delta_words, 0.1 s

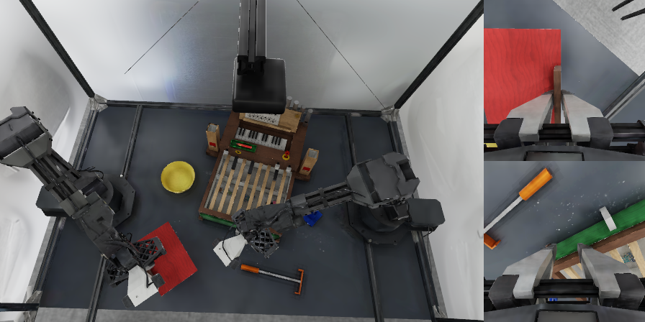R 62 908 176, 8 100 -2, -66 7 74, 29. L -250 863 84, 9 99 -14, -82 0 -58, 8. Camera 998, 2 90 43, 100 -2 0

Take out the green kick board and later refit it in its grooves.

R left 31 up 3 away 19 tipnear 2 ccw 17 tipleft 4 open 1 L left 56 down 1 near 2 cw 10 close 8
